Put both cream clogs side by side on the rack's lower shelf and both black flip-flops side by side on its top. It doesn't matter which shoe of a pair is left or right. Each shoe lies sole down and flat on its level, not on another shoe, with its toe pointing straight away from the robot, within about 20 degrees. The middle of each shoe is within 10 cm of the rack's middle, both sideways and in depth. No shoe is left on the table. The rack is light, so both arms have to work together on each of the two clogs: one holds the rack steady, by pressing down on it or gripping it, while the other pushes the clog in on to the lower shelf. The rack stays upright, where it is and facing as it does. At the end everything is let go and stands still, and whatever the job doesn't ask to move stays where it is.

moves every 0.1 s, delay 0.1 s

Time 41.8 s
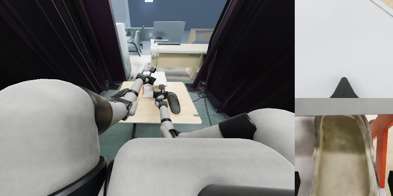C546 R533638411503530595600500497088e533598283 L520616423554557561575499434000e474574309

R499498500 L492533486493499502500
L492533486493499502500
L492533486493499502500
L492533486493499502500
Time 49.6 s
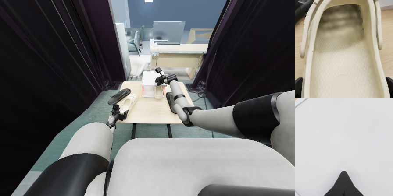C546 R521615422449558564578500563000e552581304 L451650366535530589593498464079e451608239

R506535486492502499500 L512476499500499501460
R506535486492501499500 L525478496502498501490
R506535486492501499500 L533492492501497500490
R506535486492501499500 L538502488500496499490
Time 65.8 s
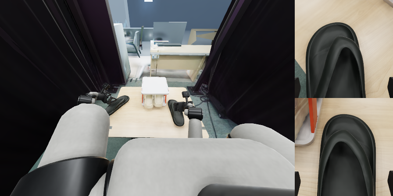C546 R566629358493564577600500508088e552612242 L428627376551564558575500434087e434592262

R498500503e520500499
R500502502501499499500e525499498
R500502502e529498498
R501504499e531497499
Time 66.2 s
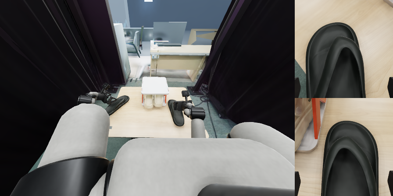C546 R565627359492562578600501509088e558612242 L428627376551564558575500434087e434592262

R502502499e531495500
R504502498498500499500e530494501
R506503497e528494501
R507502497498501498500e524494501
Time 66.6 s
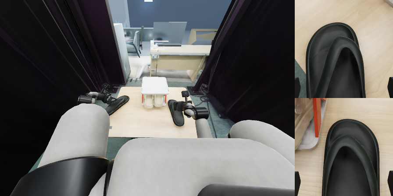C546 R565628359492562578600502509088e569610241 L428627376551564558575500434087e434592262

R506503497498501498500e518495501
R504502498e512496501
R504502499e506498501
R503502500
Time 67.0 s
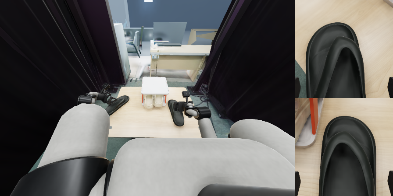C546 R566628358494563577600500508088e575609241 L428627376551564558575500434087e434592262

R503502500
R503502500
R502502500
hold
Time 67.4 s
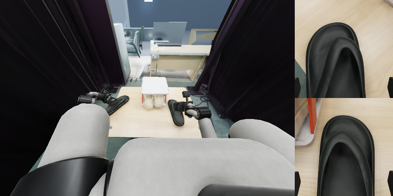C546 R566628358494564577600500508088e576609242 L428627376551564558575500434087e434592262

hold
hold
R500509508499500500500 L506509507
R499517517 L511519513499500500500
R498523523498500499500 L516527518498499501500
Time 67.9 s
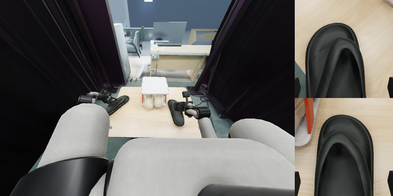C546 R567631360495564576600500507088e576609243 L429629377552564557574499433087e434592264

R494523526 L515527521
R496514520e488501516 L509516517500499502500
R496512516e487501512 L507514514
R494515516499499501500 L507517515500499502500
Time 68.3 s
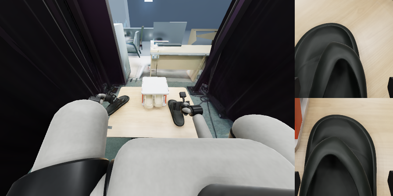C546 R568639368496566575600498507088e575608250 L435639383552565556574498433087e438592270

R495522512 L507521512
R495518509 L508520509
R495517506 L502518507
R497520503 L502517506
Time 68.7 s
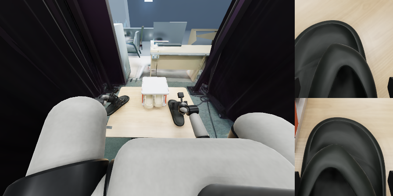C546 R567646373495566575600499507088e573608254 L437647386551566556575498434087e441591276

R498515499e492502499 L503509505
R498508497e492502498 L502503503
R496501499500500501460 L500499503500500501460
R496500499500500501460 L499500503500500501460
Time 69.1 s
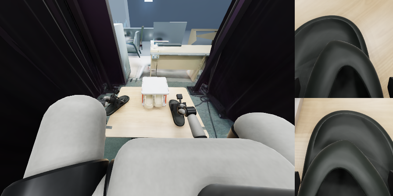C546 R566651373495566575600498508085e571608255 L438650387551566556575498434081e442590278

R497500499500500500460 L500500502500500501460
R498500499500499500460 L501500501500500501460
R498500499500500500460 L501500501500500501460
L500501500500500501460
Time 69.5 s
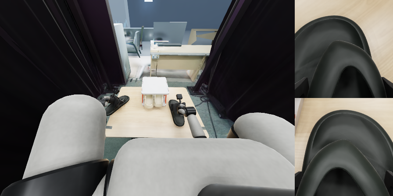C546 R566651373495566575600499508081e570609254 L438651388551566556575498434070e442589279

hold
hold
R500486501 L501487501
R500473502 L503473502
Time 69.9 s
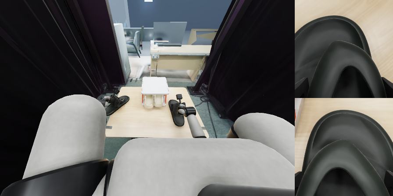C546 R566650373495567574600499508081e570609255 L438650388550566555575499434069e442590278

R500463509 L508463504
R501460516 L510461506
R502458526 L520463509500495499490
R502456534501499500490 L528465512500489499490
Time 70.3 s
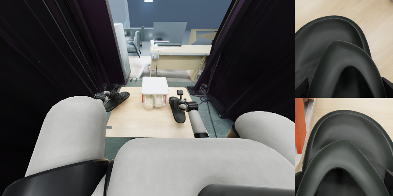C546 R565637377495567574600499508081e571606261 L442635391547568557577500437069e442591276

R501454541 L537464517501488499490
R501456542 L541465518501489498490
R499457542 L539462520501489499490
R499456542 L538454524502489500490
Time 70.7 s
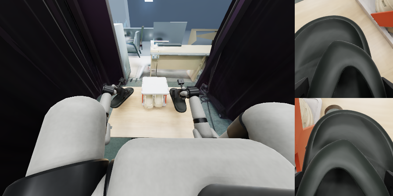C546 R566622392495567574600498509081e571599277 L456625396537568563587498451069e449592280

R500454542501499501490 L540452524503489500490
R499454542 L540454523502489500490
R499456540 L541459522502488499490
R499458538502499501490 L543460524502486499490
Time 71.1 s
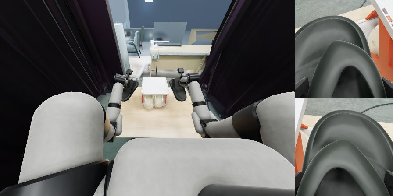C546 R566607408494567574600499510081e571588291 L472608405525567570594499467069e462589289

R500472523 L541471520501488499490
R501485509 L540480517501493498490
R501497502 L533485515500494499490
R500499501 L533490515500494500490
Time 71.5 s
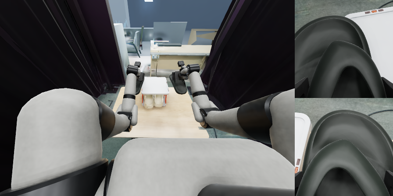C546 R566601413493567574599499510081e570580298 L486601412515567573598499480069e478584297

R500498501 L536490515501495499490
R500497501 L532492514501496499490
R501498501 L521494510e514486507
R501498501 L516496509501498499490
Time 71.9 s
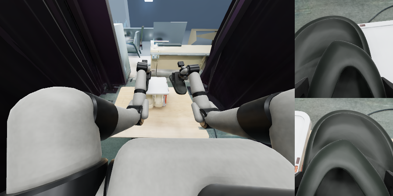C546 R566601413493567574599499510081e570580298 L497600416511567573599499486069e488579301

R501498501 L515497508
L516500506500498499490
L514498506
L510496506501498499490
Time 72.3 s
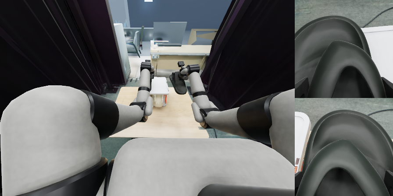C546 R566601413493567574599499510081e570580298 L504601418509567573599499488069e493574302

L507496505
L506498504
L506498504
L505498504501498500490
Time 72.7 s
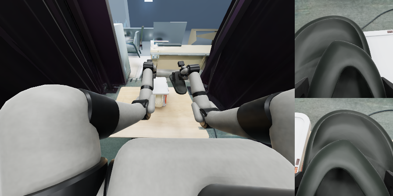C546 R566601413493567574599499510081e570580298 L507601420509567574599499489069e495572303

L504497504
L503497503e497496503
L500496502e495497502
L497497502
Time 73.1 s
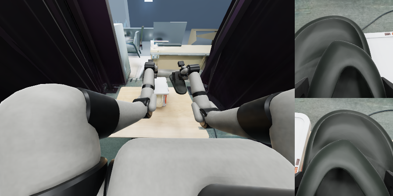C546 R566601413493566574599499510081e570580298 L508601420507567574600499492069e496571304

L498498501
L499498501
L498498501
L499498501
hold
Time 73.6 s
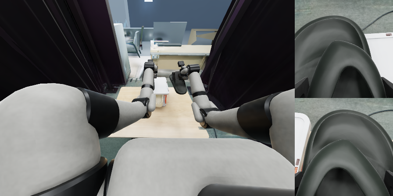C546 R566601413493566574599499510081e570580298 L508601420507567574600499492069e495571304

L501498501
hold
hold
hold
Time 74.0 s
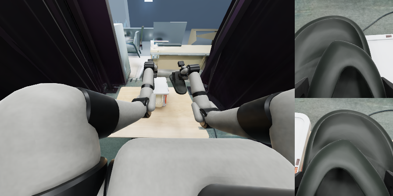C546 R566601413493566574599499510081e570580298 L508600421507566574600499492069e495570304

hold
L500507500
L501515500
L500521499
L499523498
L497517497
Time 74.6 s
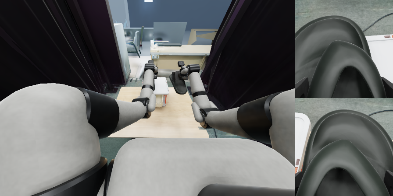C546 R566601413493566574599499510081e570580298 L509604422508565575600499491069e495571304

L497510497
L498504498499499501514
L499504499499499501512
L498502499499499501511
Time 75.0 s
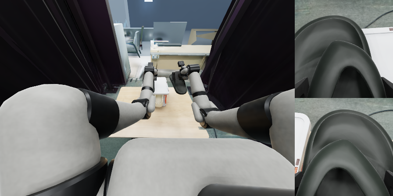C546 R566601413493566574599499510081e570580298 L508607421507566575600499491078e495572303

L499502499
hold
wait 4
R487499503 L500487497
R474499505500502500490 L499474494
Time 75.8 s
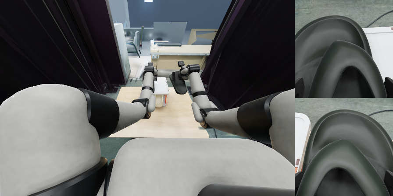C546 R566601413493566574599499510081e569580298 L508607420507567574600499492079e495572303

R462498507500503500490 L495469491503502499511
R458499508500503501490 L490477488504504499511
R459499508 L486492484501504499507
R459498507500502500490 L477501479501505499500
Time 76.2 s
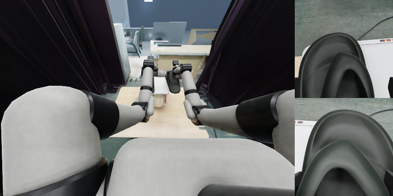C546 R554600416496566575600500505081e560579301 L506593417508563577599500490088e493576301

R460498507 L476499475503508498500
R460498506500502500490 L475498475504508499500
R469499505e468491503 L474502474503507499500
R476501504500502500490e470492501 L477500473504508499500
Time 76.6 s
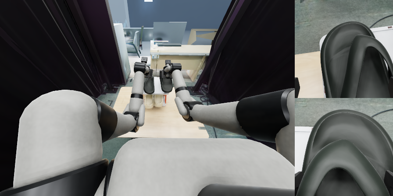C546 R541601419499566575600499502081e550575303 L496591409515559579598499481088e482586295

R479504502 L478498474504508499500
R484509500 L480500475503508499500
R492508500 L482500477502508499500
R497508500 L482500480502506500500
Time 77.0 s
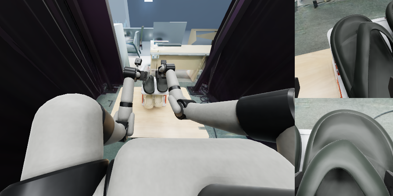C546 R534602420499566575600500502081e542573304 L487589400524554581596499472088e470593287

R497507500e490499498 L487501483502505499500
R497505499e489499498 L494501488501504499500
R493505499 L495502490500504499500e485502491
R493506499 L497499491501504499500
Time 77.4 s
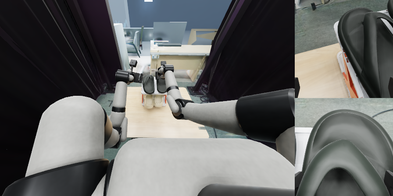C546 R533604421500566575600499501081e540572303 L482589394530552580594499466088e462596282

R497507499 L493499492502503500500
R498507499 L496501492
R498507499 L498501492500503499500
R498507499 L498499492501503499500
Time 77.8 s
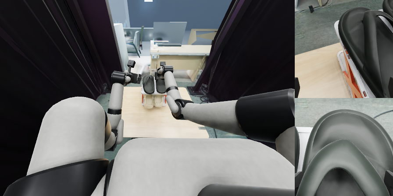C546 R533605421500566575600499501081e540572303 L479588392530551581594500465088e459597280

R498506499 L498499492501503499500
R498505498 L500501494500503500500
R498503498 L502502496
R498502499 L504500497
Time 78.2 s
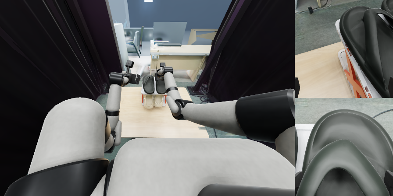C546 R533607421500566575600499501081e540573303 L477588391531550581593500464088e457597278

R497502499500500500514 L504500498
R498501499500500500510 L504500498
R498501499500500500509 L504500498
L503500498
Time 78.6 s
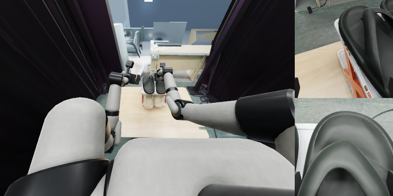C546 R533607421500566575600500501088e540573303 L478588391532550580593500463088e457597278

L502500499
hold
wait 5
R500488498
R500477495
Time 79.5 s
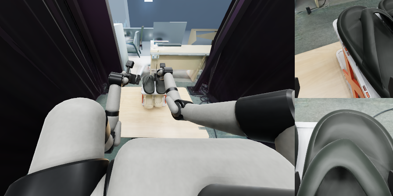C546 R533607420500566575600500501088e539573303 L478588390533550580593500462088e457597278

R499468488
R498466481
R499475473503499501500
R500484469505499501500
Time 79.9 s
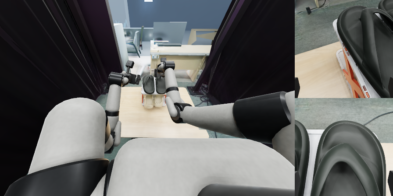C546 R532594415500564577600499501088e539577300 L478588390533550580593500462088e457597278

R503490471508498500500
R504491476510498500500
R502496486507498500500e500518483
R499502495e496506492
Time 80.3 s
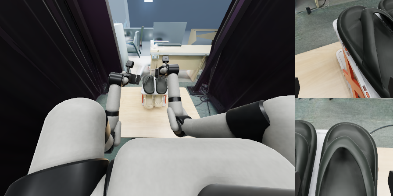C546 R533587404498554584600499503088e540588292 L478588390533550580593500462088e457597278

hold
R496498501
R496497501
R497497500
R497497500
R497499500
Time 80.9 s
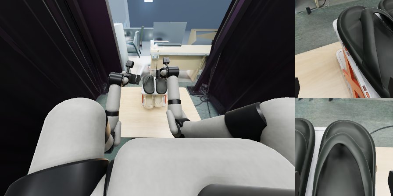C546 R533588404498554584600499503088e540590290 L478588390533550580593500462088e457597278

R498499500
hold
hold
hold
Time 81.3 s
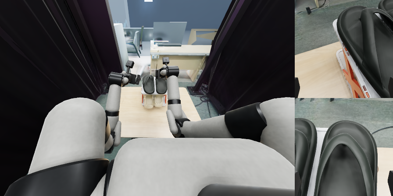C546 R533588404498554584600499503088e540590290 L478588390533550580593500462088e457597278

hold
hold
hold
hold
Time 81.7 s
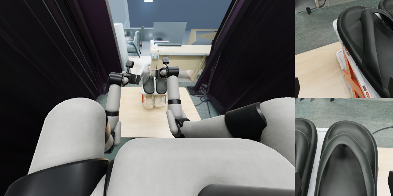C546 R533588404498554584600499503088e540590290 L478588390533550580593500462088e457597278

hold
hold
hold
hold
